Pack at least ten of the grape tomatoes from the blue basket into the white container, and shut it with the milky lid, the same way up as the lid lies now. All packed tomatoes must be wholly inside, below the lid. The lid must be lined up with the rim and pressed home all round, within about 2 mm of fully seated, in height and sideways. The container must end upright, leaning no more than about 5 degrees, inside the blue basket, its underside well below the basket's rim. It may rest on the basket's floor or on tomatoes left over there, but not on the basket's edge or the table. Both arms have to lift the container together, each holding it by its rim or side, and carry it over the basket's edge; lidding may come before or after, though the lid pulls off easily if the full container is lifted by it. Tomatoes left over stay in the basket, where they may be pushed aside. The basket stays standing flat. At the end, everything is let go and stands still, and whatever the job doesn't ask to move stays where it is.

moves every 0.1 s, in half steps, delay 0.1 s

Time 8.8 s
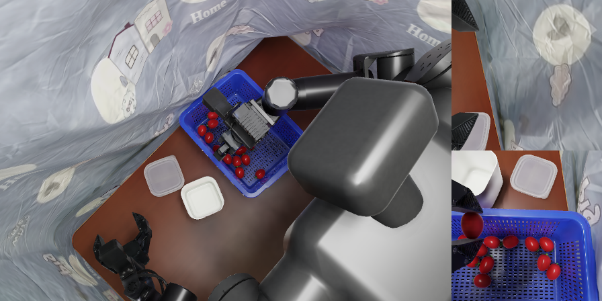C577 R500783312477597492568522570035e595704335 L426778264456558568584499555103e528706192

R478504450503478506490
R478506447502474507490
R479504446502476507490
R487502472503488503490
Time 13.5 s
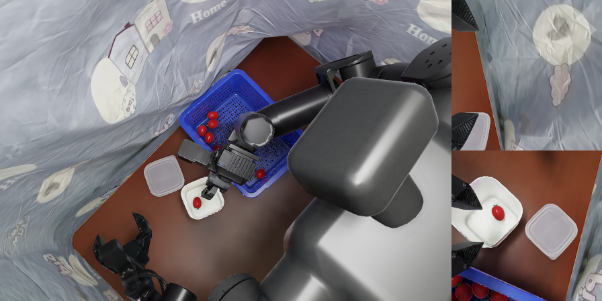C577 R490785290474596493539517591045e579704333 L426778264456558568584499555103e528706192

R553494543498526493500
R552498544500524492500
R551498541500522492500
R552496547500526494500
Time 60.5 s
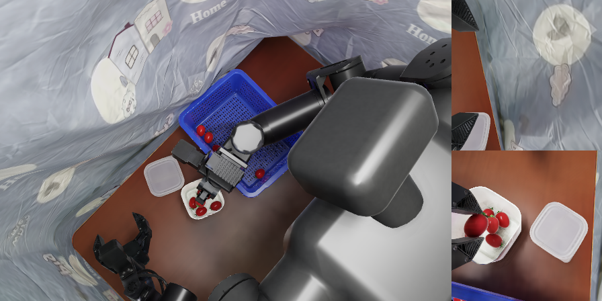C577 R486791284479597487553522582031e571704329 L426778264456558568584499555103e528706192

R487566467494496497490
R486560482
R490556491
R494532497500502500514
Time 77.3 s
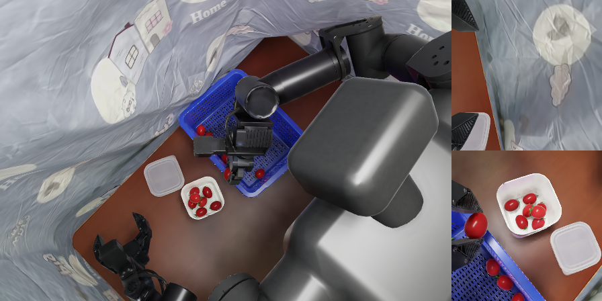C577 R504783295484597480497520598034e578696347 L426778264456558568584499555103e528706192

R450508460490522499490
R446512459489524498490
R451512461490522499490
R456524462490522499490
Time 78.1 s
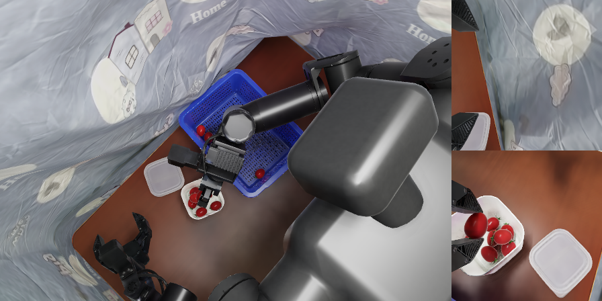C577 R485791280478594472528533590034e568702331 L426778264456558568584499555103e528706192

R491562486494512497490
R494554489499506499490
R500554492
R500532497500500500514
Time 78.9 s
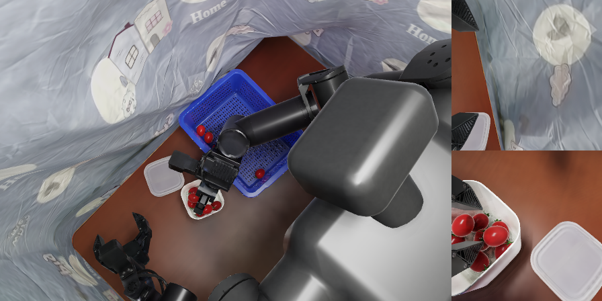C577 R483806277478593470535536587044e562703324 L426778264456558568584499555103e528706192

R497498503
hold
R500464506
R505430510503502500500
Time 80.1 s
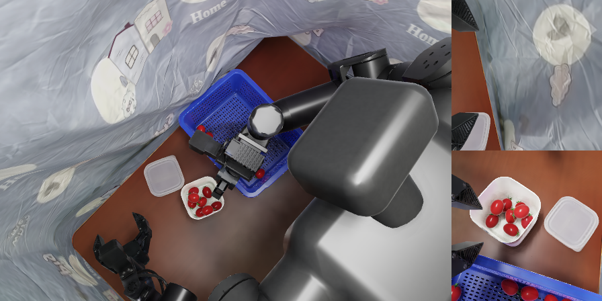C577 R500784288480597483549525584046e586704334 L426778264456558568584499555103e528706192

R569496531505510494506
R568496529507512495505
R568496529507512495500
R569500528507510495500
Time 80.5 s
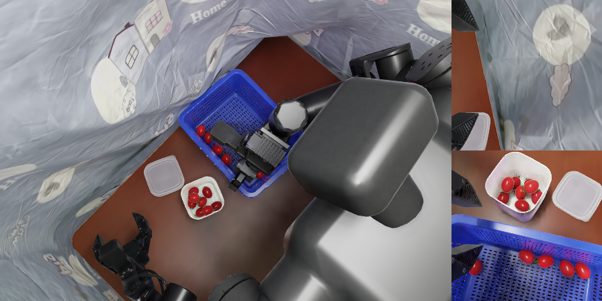C577 R513783295482598489556519580053e599703337 L426778264456558568584499555103e528706192

R571504532507512495500
R569506531507512495500
R561528525507510495500
R549546520507510495500
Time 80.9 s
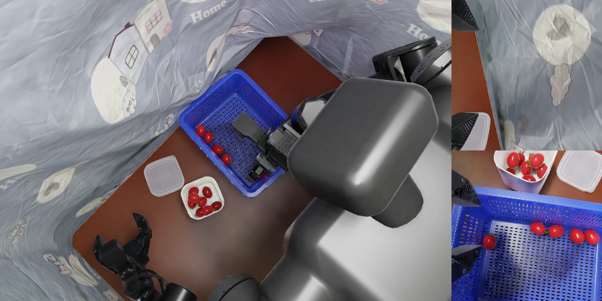C577 R525784301484599495563514576054e611700338 L426778264456558568584499555103e528706192

R542548514505510494500
R530532506504506496500
R514530502
R506532500
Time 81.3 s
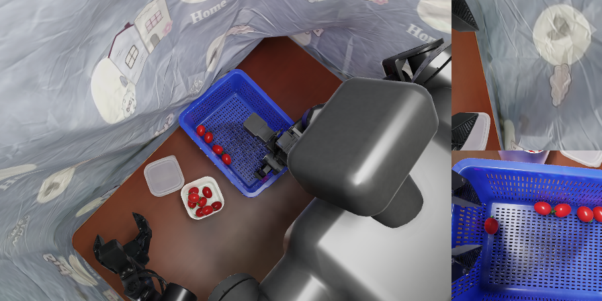C577 R531791304486599500567510573054e615699337 L426778264456558568584499555103e528706192

R503530497
R500524497
R501518499
R500516500
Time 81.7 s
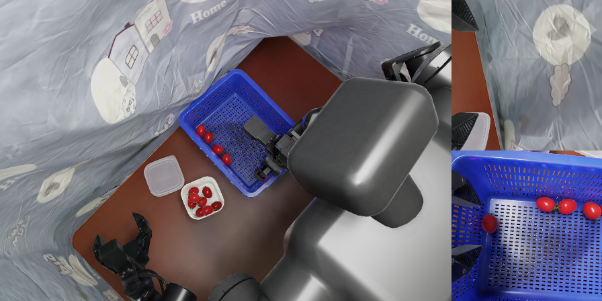C577 R532797304486599500567509573054e614700336 L426778264456558568584499555103e528706192

R499514499
R499514499
R497514500
R499512501
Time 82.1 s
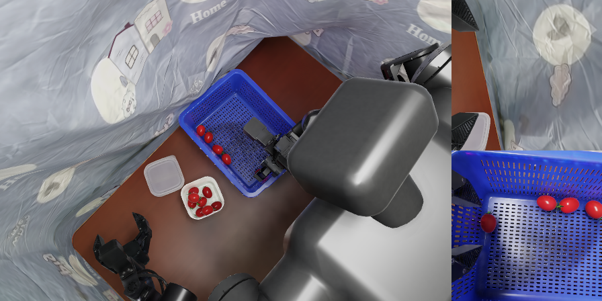C577 R532799304486599500567509573054e613701335 L426778264456558568584499555103e528706192

R500506500
R499502499
hold
hold
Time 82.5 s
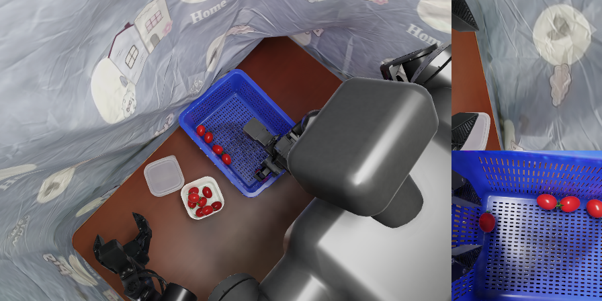C577 R532800304486599500567509573054e612701335 L426778264456558568584499555103e528706192

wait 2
R493522496
R488542495
R490534493
R493528499
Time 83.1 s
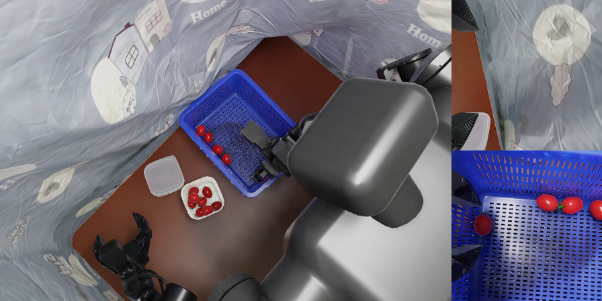C577 R530805303486599500567509573054e610703333 L426778264456558568584499555103e528706192

R493528499
R497528500
R497522500
R497516500
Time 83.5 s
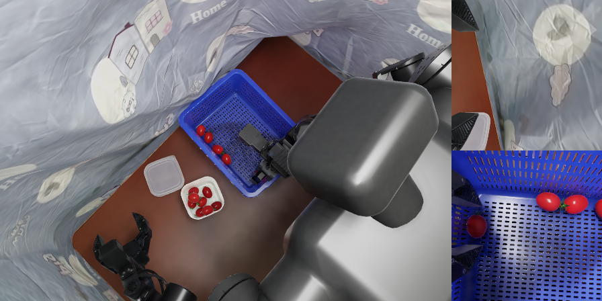C577 R529811303486599500567509573054e607704331 L426778264456558568584499555103e528706192

R497514500
R497514500
R497514500
R497514500
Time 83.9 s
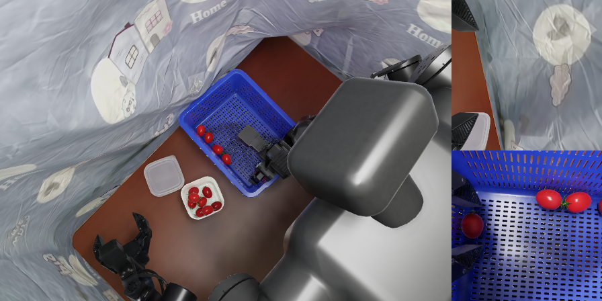C577 R529814303486599500567509573054e606705330 L426778264456558568584499555103e528706192

R499508499
R500502500500500500465
R499500499500500500465
R500500500500500500474
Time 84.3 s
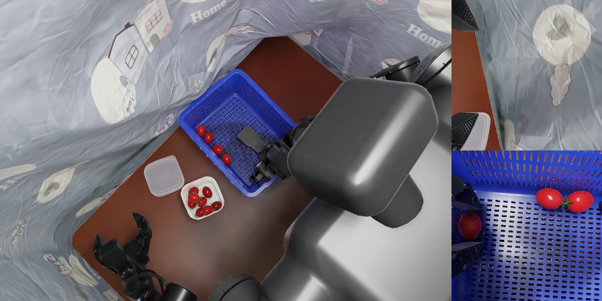C577 R529815303486599500567509573039e605705330 L426778264456558568584499555103e528706192

R500500500500500500486
R500500500500500500486
R500500500500500500486
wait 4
R501462501
R503424500499502501490
R503402500496508504490
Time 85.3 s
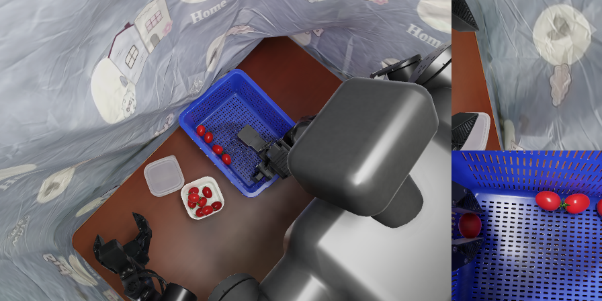C577 R529810303486599500568509573033e607704331 L426778264456558568584499555103e528706192

R504396498494512503490
R485398489496514504490
R467402480495514506490e513504482
R452436467495512506490
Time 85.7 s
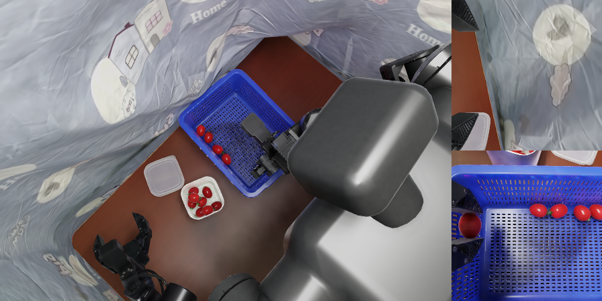C577 R527790303484599499573512567033e613702333 L426778264456558568584499555103e528706192

R440470462496510504490
R439484460494508503490
R435492465496508504490
R433502466497510503490
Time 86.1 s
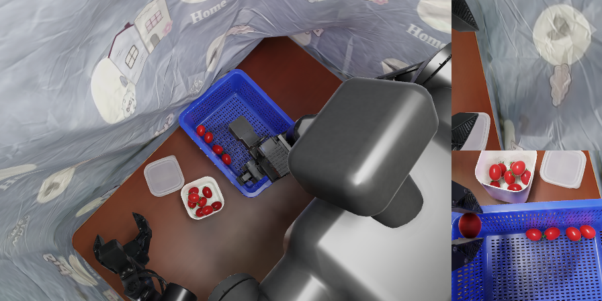C577 R515783296481598497577517561033e607706327 L426778264456558568584499555103e528706192

R436506463496510502490
R461504478
R461504481499504501490
R446508473497508503490
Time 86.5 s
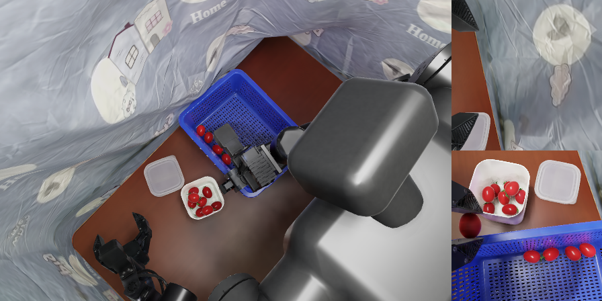C577 R505784290479598496580519556033e598709320 L426778264456558568584499555103e528706192

R433506461496508504490
R461506478
R464514480497506500490
R451528477496508502490e450500487
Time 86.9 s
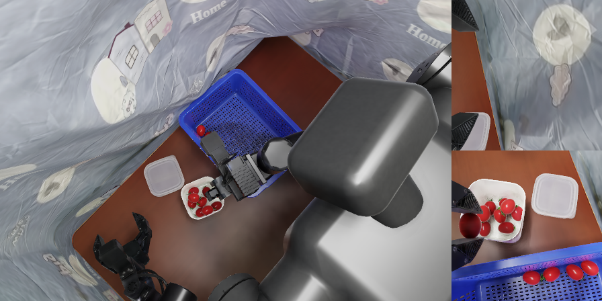C577 R495786285477597496583521552033e590710315 L426778264456558568584499555103e528706192

R439528466496508504490e438498484
R457546479499506501490
R472560486499506501490
R484564494
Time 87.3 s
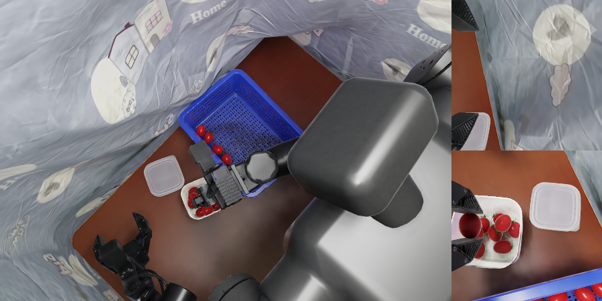C577 R485793280475597495585525547033e580710311 L426778264456558568584499555103e528706192

R490558493
R494554497e467494500
R499532501499502499514e480496507
R499510504500500500511
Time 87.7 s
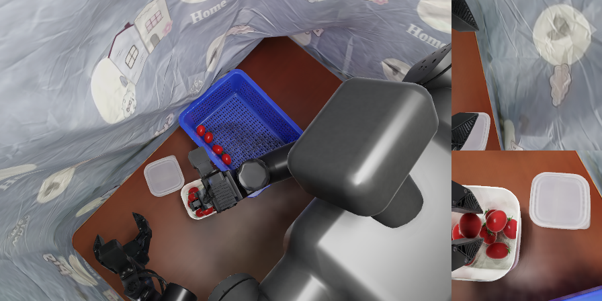C577 R483805279475597494586525545034e575709309 L426778264456558568584499555103e528706192

R496498499500500500508
hold
hold
hold
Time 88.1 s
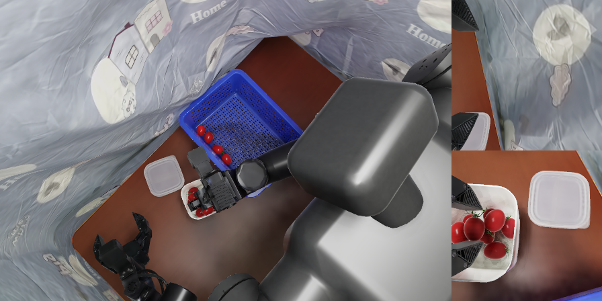C577 R483805279475597495586525545043e574709309 L426778264456558568584499555103e528706192

hold
R506464503500504500500
R507426504499506499500
R510422528494520497500
R514432556493532496500
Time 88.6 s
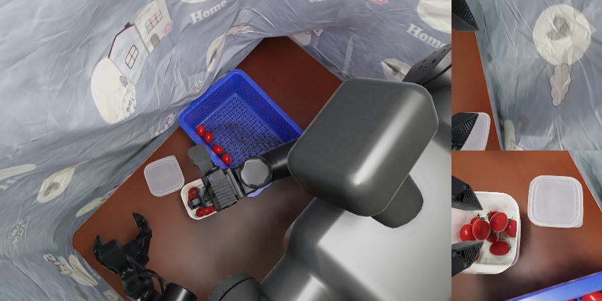C577 R484796280476597495588524541043e578710311 L426778264456558568584499555103e528706192

R520460570494534495500e531500531
R517478567493530496500e521498533
R511488562497524497500
R510490563497524497500
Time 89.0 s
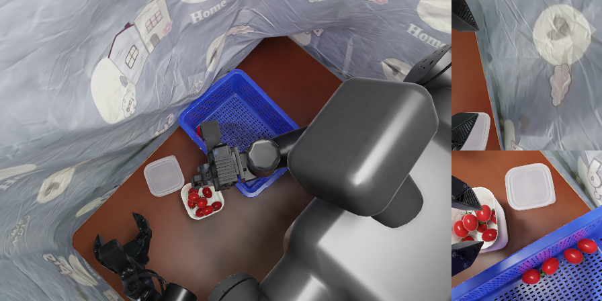C577 R487788293478598496596522520043e583710316 L426778264456558568584499555103e528706192

R516494566495526493500
R516496563497526494500e508494529
R513494563497526497505e507494531
R512494570498526496505
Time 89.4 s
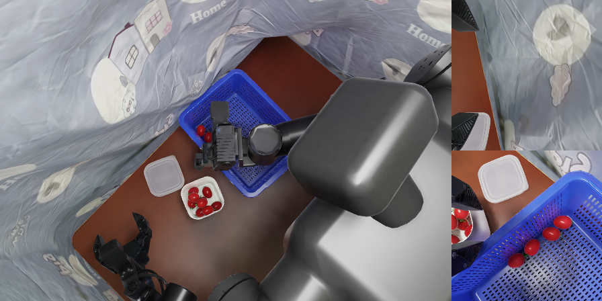C577 R489787305481598497598519501043e585709319 L426778264456558568584499555103e528706192

R512494565498524496500
R510496563497524497500
R513498569496528496500
R514500564498526496500e503492530
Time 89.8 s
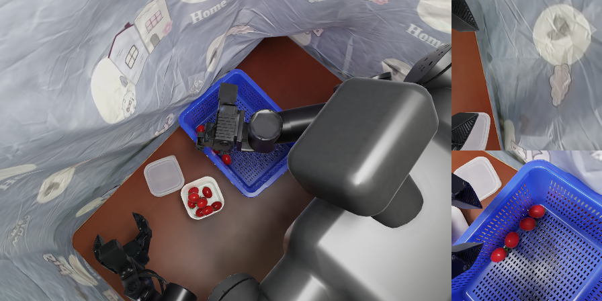C577 R491786318483599498597516483047e587709323 L426778264456558568584499555103e528706192

R513516560498526496500e496492529
R506526562500524497500
R507526555498522496500
R500528530499512499500
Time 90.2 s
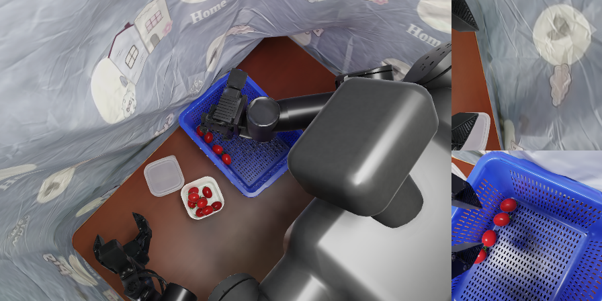C577 R494789330486599499593513465047e586708326 L426778264456558568584499555103e528706192

R494532513
R496530502e486496509
R496522502e485494513
R497518506
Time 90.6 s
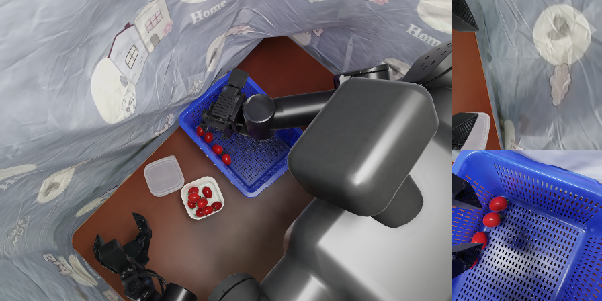C577 R493795332486599498592512462047e583707326 L426778264456558568584499555103e528706192

R500516506
R499514501
R496514499
R496514499500502500500
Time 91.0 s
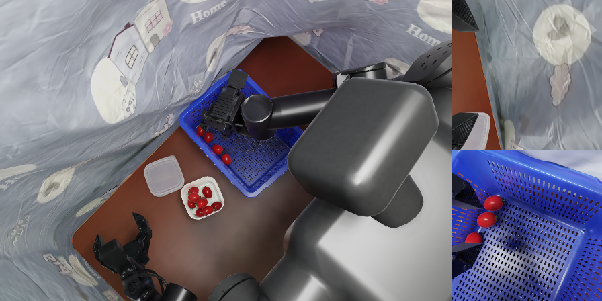C577 R493799334486599499592513462047e582707327 L426778264456558568584499555103e528706192

R497512500e489494512
R497506500e492494515
R499500507
hold
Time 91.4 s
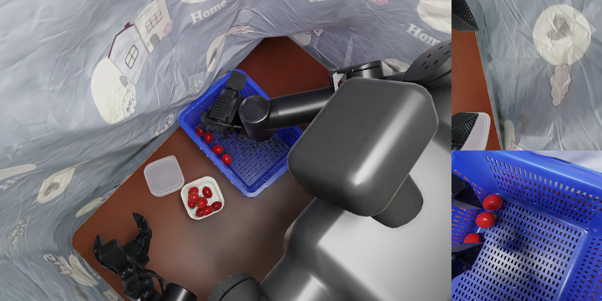C577 R493800333486599499591512461047e580706328 L426778264456558568584499555103e528706192

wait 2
R494524503
R492544503
R491542498
R496532496
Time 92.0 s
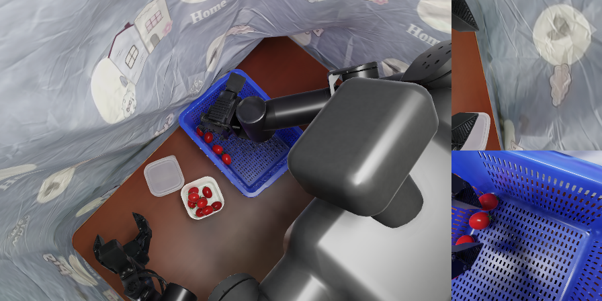C577 R492806334486599500591513461047e578706327 L426778264456558568584499555103e528706192

R497528497
R498524496
R498518496
R498514496e486494509
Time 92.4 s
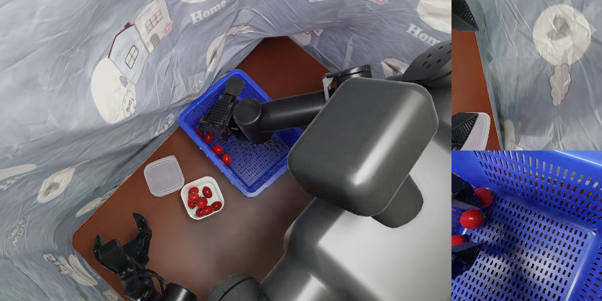C577 R491811334486599500591513461047e574706326 L426778264456558568584499555103e528706192

R498510496e489492512
R502508504
R501512501
R503514497
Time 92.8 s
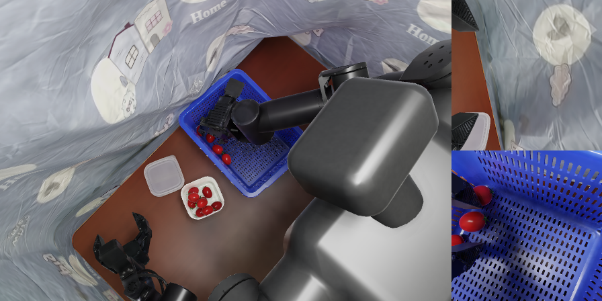C577 R491814334486599500591513461047e573705327 L426778264456558568584499555103e528706192

R500510494
R500504494500500500472
R498500496500500500472
R498500496500498500479e496496507
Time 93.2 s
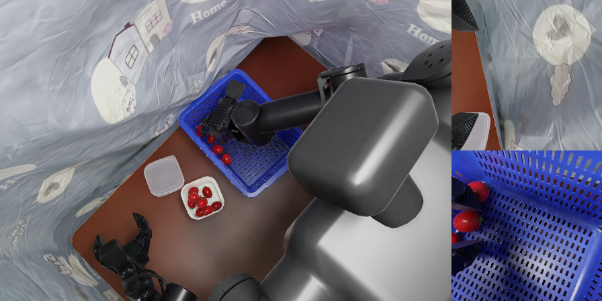C577 R492815333486599500591513461034e572705326 L426778264456558568584499555103e528706192

R498500496500498500492
R499498501500498500493
R500500500500500500493
hold
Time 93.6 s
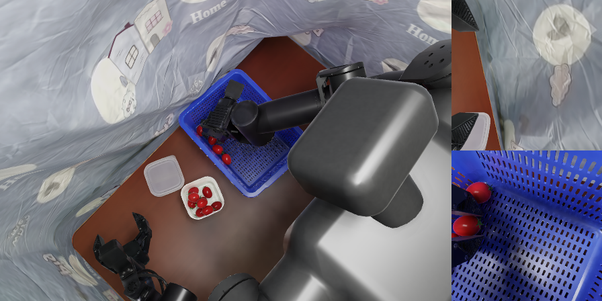C577 R491815333486599500591513462027e571705327 L426778264456558568584499555103e528706192

hold
hold
hold
hold
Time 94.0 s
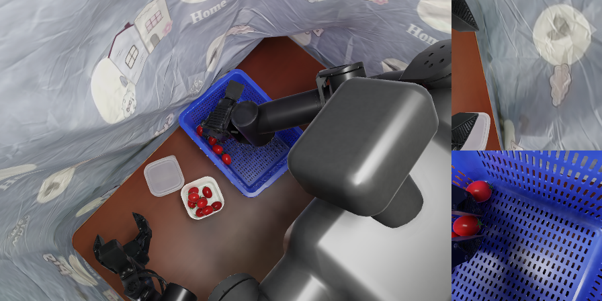C577 R492815333486599500592512462027e572705327 L426778264456558568584499555103e528706192

hold
R506464503
R511428502500496500490
R513406498502480504490
R514400494502468507490
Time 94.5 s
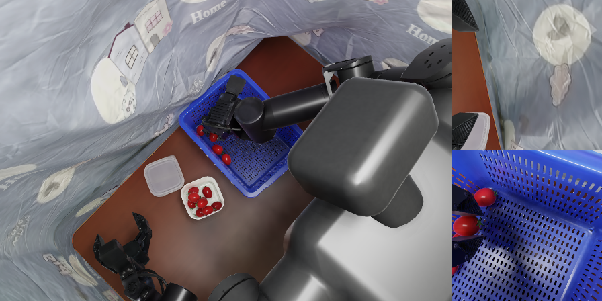C577 R493806333486599500593513464027e577704332 L426778264456558568584499555103e528706192

R510400480503464506490
R506402467503464506490
R492432447502468507490
R489464438505474507490e501504493
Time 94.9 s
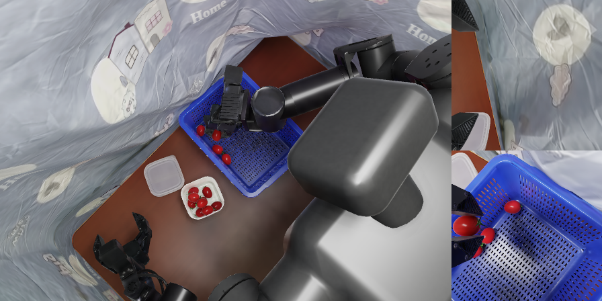C577 R494786328483598498598517488027e587701341 L426778264456558568584499555103e528706192

R488480430504476504490e494508483
R488494421500476503490
R484504423502474504490
R481506429504476504490
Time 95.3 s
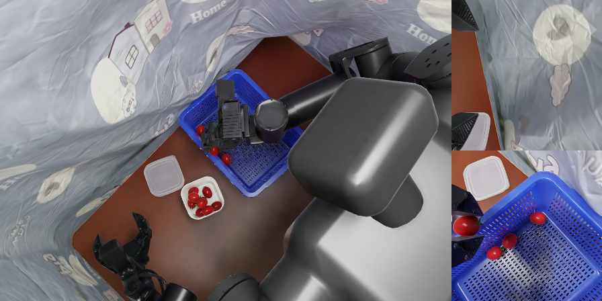C577 R492783315480598497598520506027e585702339 L426778264456558568584499555103e528706192

R481506429503476503490
R481508426503474503490
R480510430503476506490
R478522432503476506490
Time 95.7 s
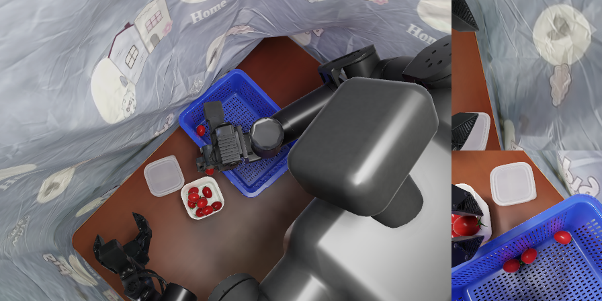C577 R488785301478597496595522523027e580703335 L426778264456558568584499555103e528706192

R479532437504476504490
R479532443504476504490
R478546459504480504490
R479560475503484503490
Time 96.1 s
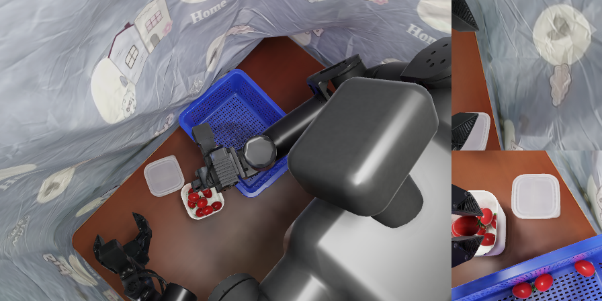C577 R484791289475597494589525539027e574704330 L426778264456558568584499555103e528706192

R482560484504488501490
R484552491503494500490
R485548492
R494528497501500499514
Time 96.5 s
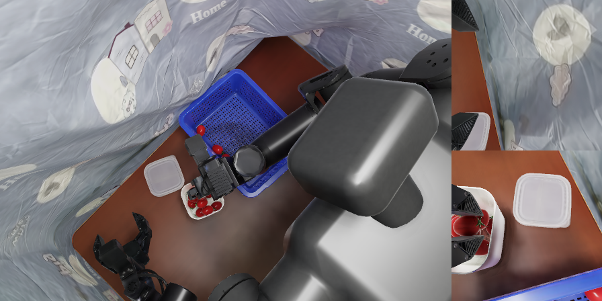C577 R480803286474596494586525545027e568704325 L426778264456558568584499555103e528706192

R500508497501500499512
R501500496500500500509
R500500497
hold
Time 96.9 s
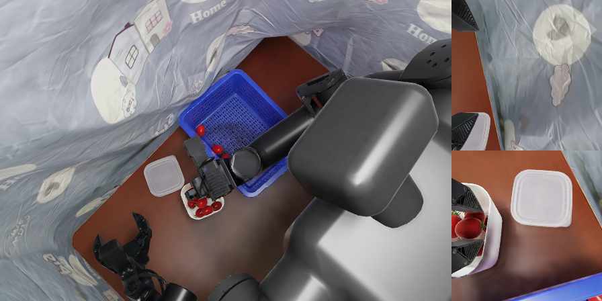C577 R480805286475597495586525545037e566704323 L426778264456558568584499555103e528706192

hold
hold
R510468501
R519434503
R519416506499500501488
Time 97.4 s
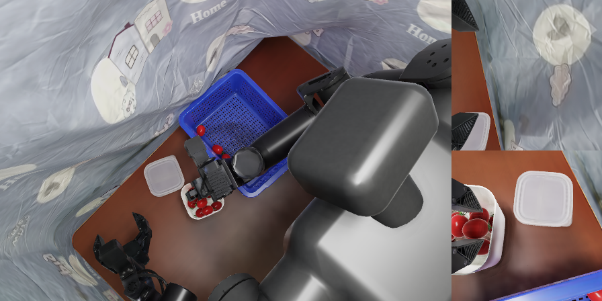C577 R481801286475597495586524545038e568704325 L426778264456558568584499555103e528706192

R519412506499500501488
R507446507499500501491e526502516
R497482506e513504501
hold
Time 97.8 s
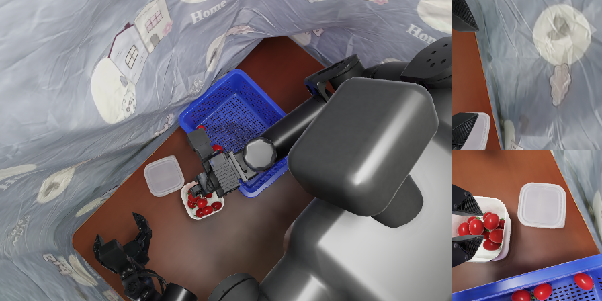C577 R484788287475597494585525546027e574704330 L426778264456558568584499555103e528706192

hold
hold
hold
hold
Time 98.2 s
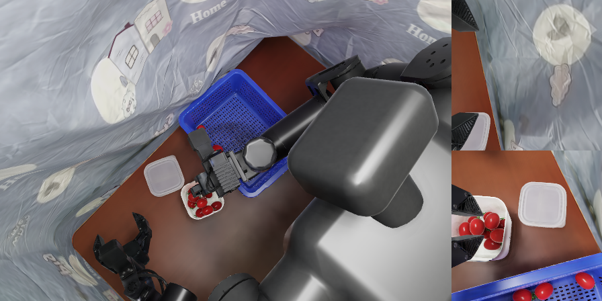C577 R484788287475597494586525545026e574704330 L426778264456558568584499555103e528706192

hold
R497498500501500501500e501500499
R487494499502498507500e501502499
R474488496502494513500e503502497
R462480495502492518500e504502496
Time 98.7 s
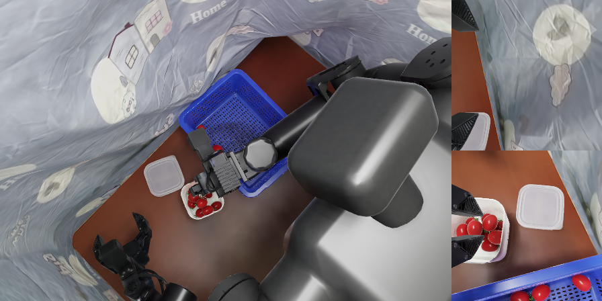C577 R482787287472596495584527547026e574704330 L426778264456558568584499555103e528706192

R450472492503490524500e505504494
R441464487504486531500e507504493
R438458484506482532500e507506490
R440454480507480534500e508506488
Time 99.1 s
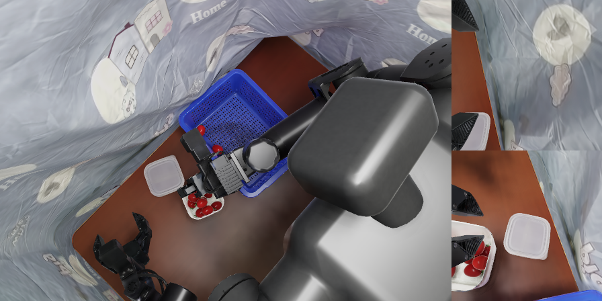C577 R472781286454589495573540556026e576705329 L426778264456558568584499555103e528706192

R437446477509478538500e508506488
R441442470510474539500e509506487
R448442468512472538500e511506485
R455444467513470536500e511506485
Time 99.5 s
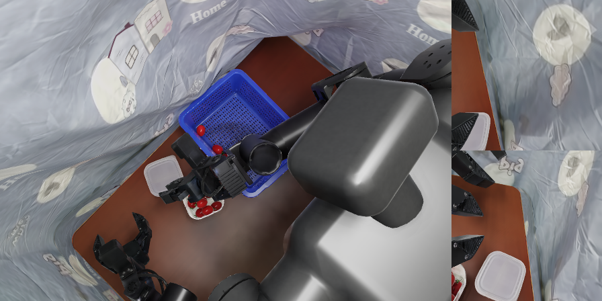C577 R459770282432573492548552571026e578706327 L426778264456558568584499555103e528706192

R464448465514470532500e511506485
R473454464517468529500e512506484
R481464464518466527500e513508482
R493476469519466523500e515506484
